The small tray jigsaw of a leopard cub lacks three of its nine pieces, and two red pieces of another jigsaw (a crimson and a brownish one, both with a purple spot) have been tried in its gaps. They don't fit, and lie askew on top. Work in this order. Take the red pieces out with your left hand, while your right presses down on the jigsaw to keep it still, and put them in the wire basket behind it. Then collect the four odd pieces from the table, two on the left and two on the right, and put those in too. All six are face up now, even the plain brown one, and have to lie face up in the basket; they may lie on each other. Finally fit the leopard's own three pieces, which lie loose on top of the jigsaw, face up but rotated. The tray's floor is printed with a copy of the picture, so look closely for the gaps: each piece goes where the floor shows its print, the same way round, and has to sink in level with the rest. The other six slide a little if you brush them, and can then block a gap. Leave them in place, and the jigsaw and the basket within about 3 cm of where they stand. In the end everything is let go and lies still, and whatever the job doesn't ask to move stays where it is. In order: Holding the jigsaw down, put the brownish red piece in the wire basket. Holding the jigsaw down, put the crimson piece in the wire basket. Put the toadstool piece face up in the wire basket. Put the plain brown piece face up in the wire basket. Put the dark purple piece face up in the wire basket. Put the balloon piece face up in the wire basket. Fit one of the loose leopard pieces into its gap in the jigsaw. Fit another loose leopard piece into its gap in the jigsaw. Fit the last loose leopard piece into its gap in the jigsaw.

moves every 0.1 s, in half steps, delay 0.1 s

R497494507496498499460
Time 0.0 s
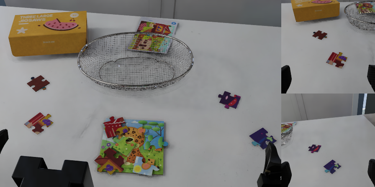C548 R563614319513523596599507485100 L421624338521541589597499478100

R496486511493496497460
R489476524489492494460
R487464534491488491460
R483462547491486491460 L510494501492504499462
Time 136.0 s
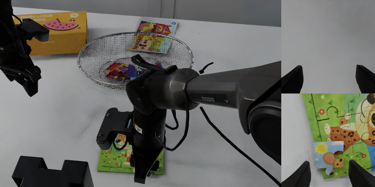C548 R500652335499600500523500597049 L428635377500600500576500435069

R502522498
R502520498
R504516499
R504514499
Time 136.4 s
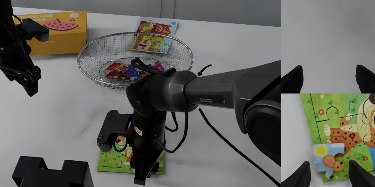C548 R500654335499600500523500597049 L428635377500600500576500435069

R504512497
R502512498
R502510498
R502510498
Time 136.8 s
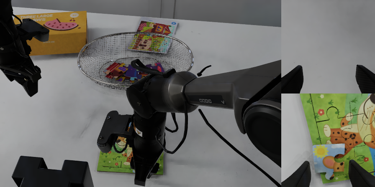C548 R500654335499600500523500597049 L428635377500600500576500435069

R502510498
R502510498
R504510497
R504508497
R504508497
R502508498
R502508498
R502508498
R502508498
R504508499
R502506500
R502504500
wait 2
R500502500500498500492
R500504500498498500492
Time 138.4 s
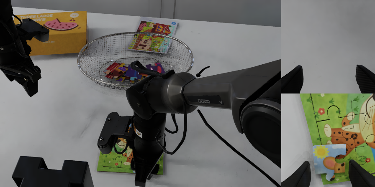C548 R500655335499600499523501597048 L428635377500600500576500435069

R500502500500498500495
hold
hold
hold
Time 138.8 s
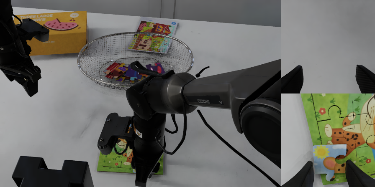C548 R500655335499600499522501598042 L428635377500600500576500435069

R500504500
R500506500
R500506500
R500504500
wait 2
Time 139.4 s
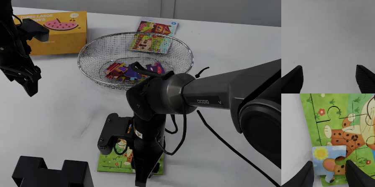C548 R500656335499600500522501598042 L428635377500600500576500435069

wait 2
R502502498498502500495
R500500498498502500495
R500500498500500500492
R500500498500500500495
R500500498498500500495
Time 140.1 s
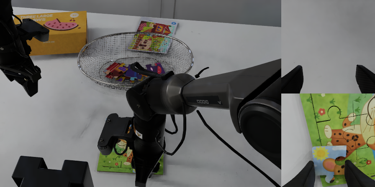C548 R500656335499600500522501598039 L428635377500600500576500435069

R500500500498502500506
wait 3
R500490498
R500480500
R490470514
R480460527
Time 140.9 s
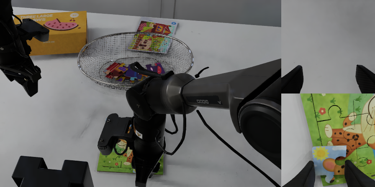C548 R500655335500600499522501598039 L428635377500600500576500435069

R463464550502512502500
R456478561500522500500
R458488561500528500500
R477492538498560500500
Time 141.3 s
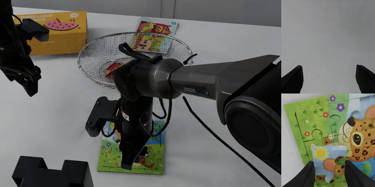C548 R492651344499600500529500596039 L428635377500600500576500435069

R492494517498588502500
R501494506498608502500
R503494504498616502500
R501492504498618502500
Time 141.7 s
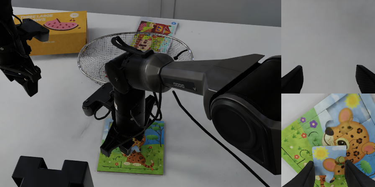C548 R491651346499600500567501574039 L428635377500600500576500435069

R501492504498618502500
R483494525498590502500
R470494541498560502500
R465494548500536502500
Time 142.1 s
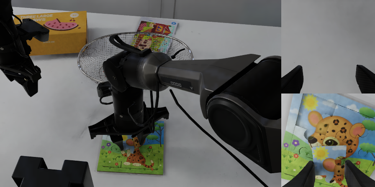C548 R490651349499600501597501526039 L428635377500600500576500435069

R472494541500526502500
R483494525500518500500
R489496520498520500500
R489496520498520500500
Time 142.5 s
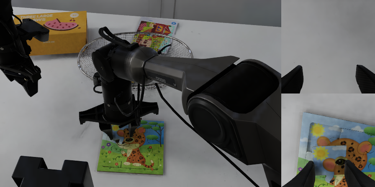C548 R485652355499600501599501513039 L428635377500600500576500435069

R489496520498522502500
R489496520500520502500
R490496518500520502500
R494494513500514500500
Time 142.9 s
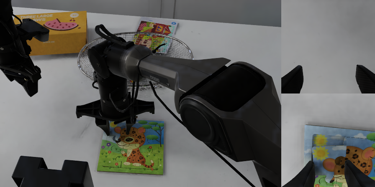C548 R483653358499600501600501503039 L428635377500600500576500435069

R495498509498516500500
R495502507498518502500
R497502507500516502500
R499500504500512502500
